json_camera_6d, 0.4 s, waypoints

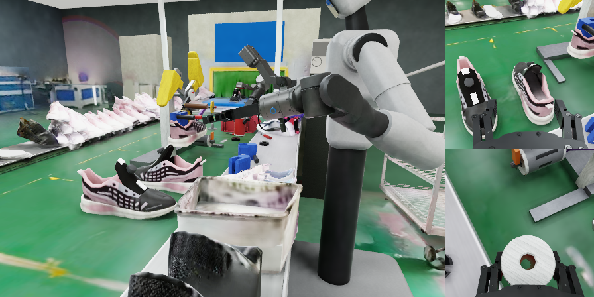R 87 -140 1475, -51 81 -30, -71 -19 68, 56. L -15 -76 734, -78 11 62, 59 -19 78, 72. Camera 328, 1 -97 -25
{"right": {"position": [0.087, -0.140, 1.475], "rotation": [-0.493, -0.559, -0.667, -0.705, -0.193, 0.682], "gripper": 0.056}, "left": {"position": [-0.015, -0.076, 0.734], "rotation": [-0.203, -0.976, -0.082, 0.594, -0.190, 0.782], "gripper": 0.072}}

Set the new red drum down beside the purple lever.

{"right": {"position": [0.081, -0.134, 1.491], "rotation": [-0.504, -0.562, -0.656, -0.698, -0.182, 0.692], "gripper": 0.016}, "left": {"position": [-0.015, -0.076, 0.734], "rotation": [-0.203, -0.976, -0.082, 0.594, -0.190, 0.782], "gripper": 0.072}}
